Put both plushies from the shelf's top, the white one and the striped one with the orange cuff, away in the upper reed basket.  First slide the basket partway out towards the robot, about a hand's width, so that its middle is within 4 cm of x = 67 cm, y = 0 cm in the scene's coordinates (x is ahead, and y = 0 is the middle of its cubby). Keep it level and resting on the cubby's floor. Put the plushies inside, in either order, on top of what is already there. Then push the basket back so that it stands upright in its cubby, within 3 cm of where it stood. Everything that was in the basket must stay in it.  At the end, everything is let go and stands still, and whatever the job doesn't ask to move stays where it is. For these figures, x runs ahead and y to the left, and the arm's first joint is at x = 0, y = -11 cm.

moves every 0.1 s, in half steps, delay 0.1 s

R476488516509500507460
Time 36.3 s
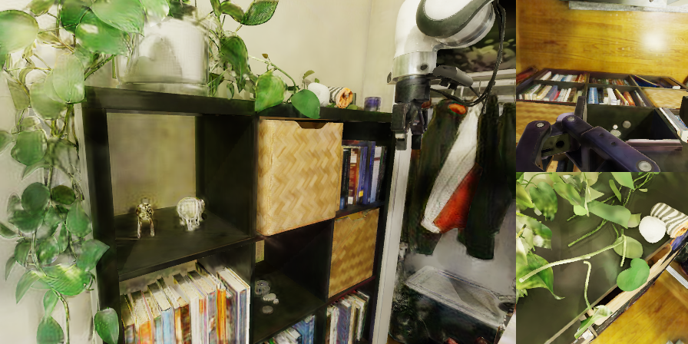C511 R592518412504600493423498436088e665429325

R452476529520502515460
R440472535523502517460
R431464537527504520464
R425460539530504522473
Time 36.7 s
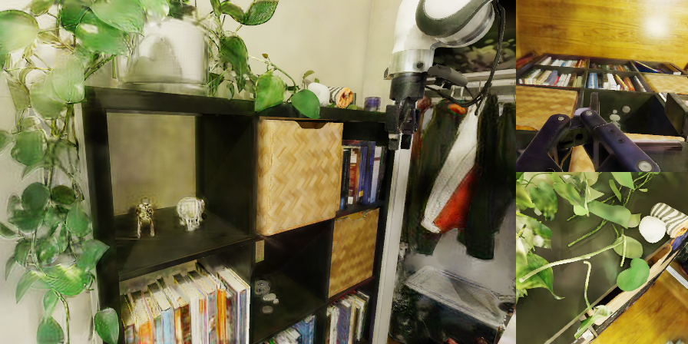C511 R587516416499600500423499436061e665429325

R431460537528504522483
R429460537528504522492
R425458539530504524500
R433462536528504522500
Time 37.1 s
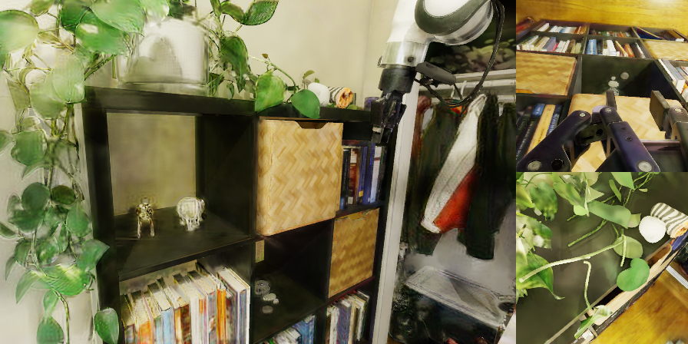C511 R577510422488598514423500437038e665429325

R431464537528504522500
R429466541530506524500
R435472538527504520500
R433472542529504520500
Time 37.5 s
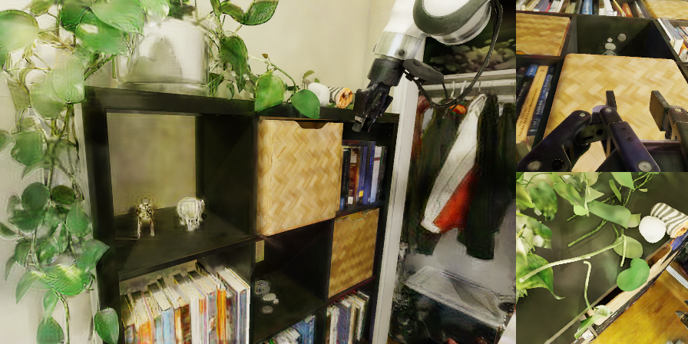C511 R564503429475592529422499438038e663429325

R432470546531506520500
R440474545529506518500
R440474547529506518500
R442474547529504518500
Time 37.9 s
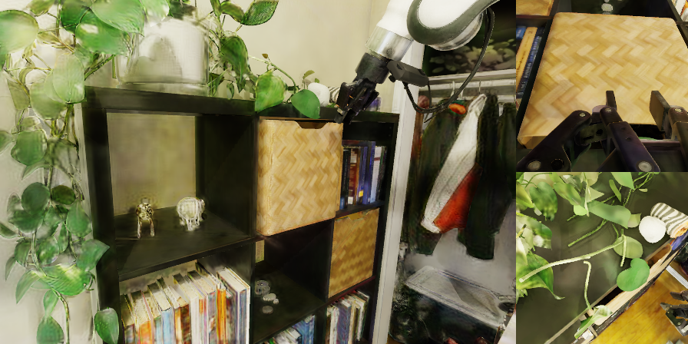C511 R555499433468586540421499439038e661428326

R454478541525504517500
R459480536522504515500
R465482534520504513500
R468482529518504512500
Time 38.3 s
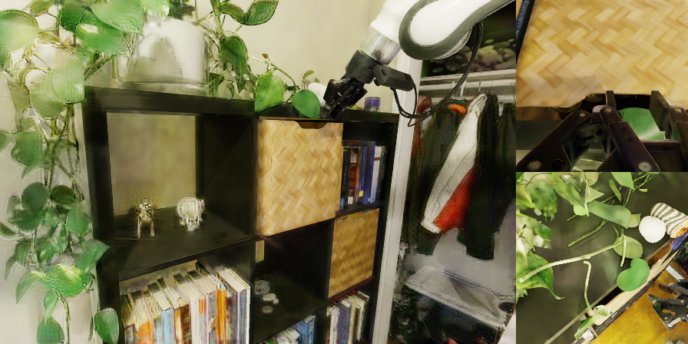C511 R547495438461577550420499440038e656427328

R475486524513502508500
R479488521511502506500
R481486521511502506500
R481486521511502506500
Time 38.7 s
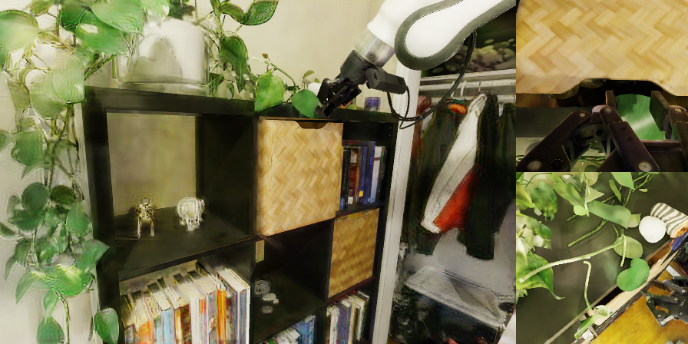C511 R543494441458572555420499440038e653427328

R481486521511502506500
R483488519509502505500
R483486519509502505500
R483486519509502505500
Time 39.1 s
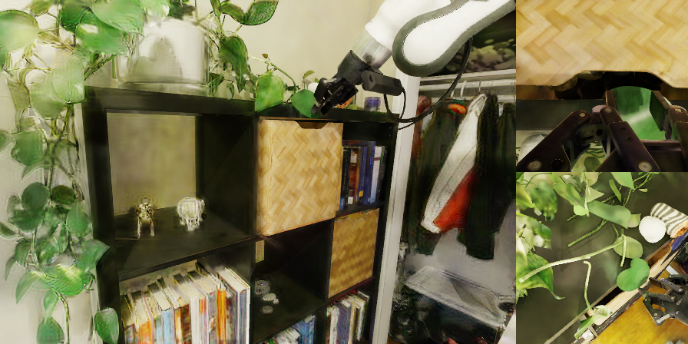C511 R541493442457570557420500440038e651426329

R486488516507502505500
R490490514505502503500
R494492511
R494492511
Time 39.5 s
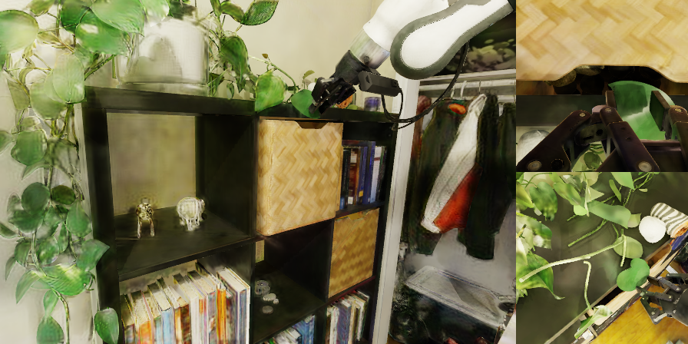C511 R540492443456568559419499441038e650426329

R496492511
R496492511
R495494509
R497496507
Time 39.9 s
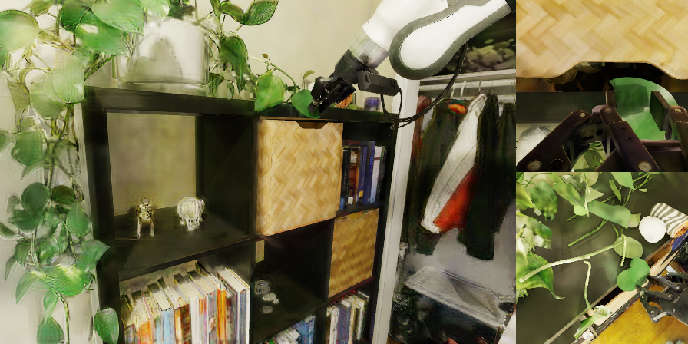C511 R540491444456568559419499441038e649426329

hold
hold
hold
hold
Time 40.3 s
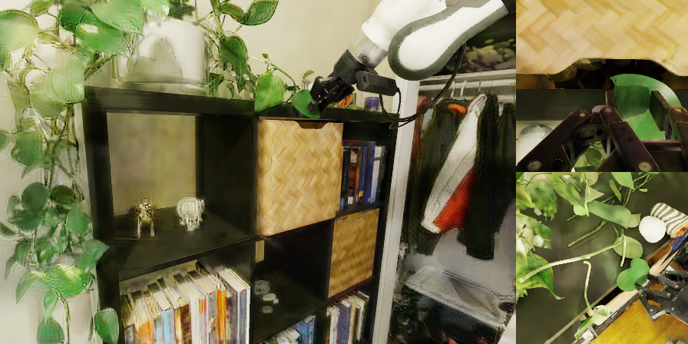C511 R539491444456567560419500441038e648426330

hold
R501512506
R500522516
R500532524
R500540528
R498540529
R496536525
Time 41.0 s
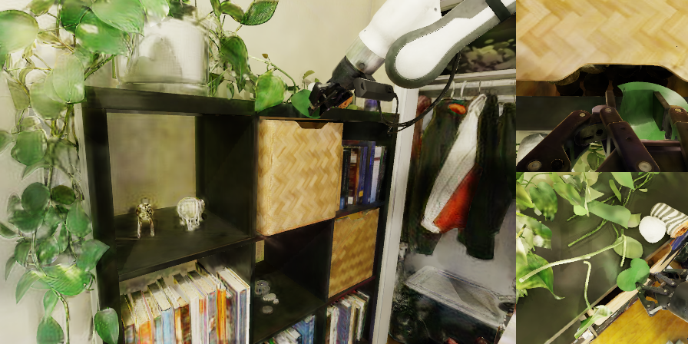C511 R539495448456567560419500441038e646426333

R491530522
R487524520
R485520518
R487516518
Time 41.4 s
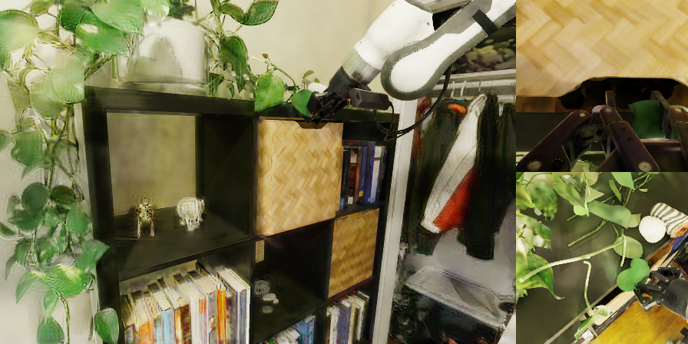C511 R538500451456567560419500441038e643426337

R488514516
R490512514
R490512514
R490510512
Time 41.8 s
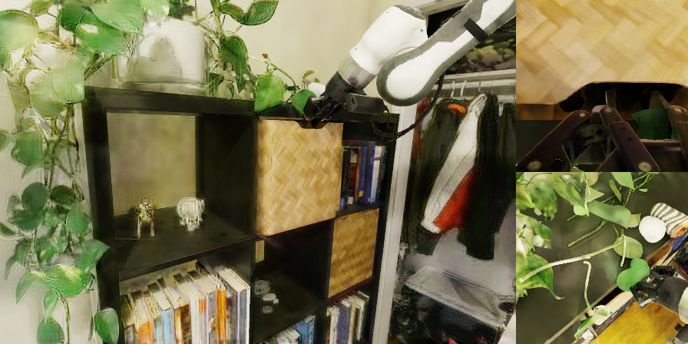C511 R537502453456567560419500441038e640426340

R492510511
R493508509
R495504507
R497502505
